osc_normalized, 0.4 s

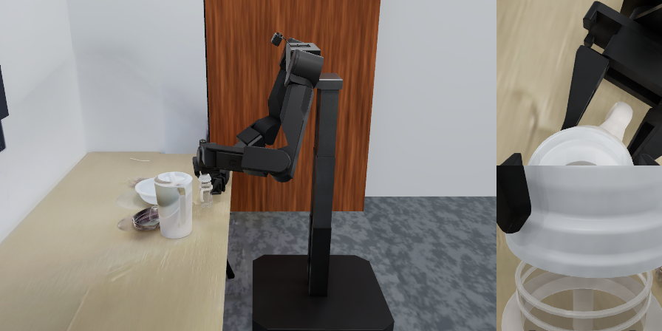R 491 150 62, 27 96 -5, 96 -27 0, 39. L 496 151 137, 17 -59 -79, -96 -27 -1, 49. Base. Camera 300 1982 846, 1 -94 -34, -100 -1 0

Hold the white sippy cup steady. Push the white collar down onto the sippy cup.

[0.000, 0.000, 0.000, 0.000, 0.000, 0.000, 0.44, -0.009, -0.004, -0.041, -0.002, 0.003, 0.000, 0.27, 0.000, 0.000, 0.000]
